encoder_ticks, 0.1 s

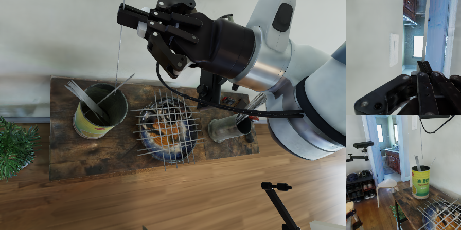R joints -14 2 1 -106 80 98 -108, 631 114 549, 30 93 -22, -95 30 0, 3. Camera 447 197 769, 20 -51 -84, -12 -86 49
1890,2069,2064,842,2958,3168,824,3

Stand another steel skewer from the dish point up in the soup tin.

1888,2090,2061,793,2968,3175,755,0
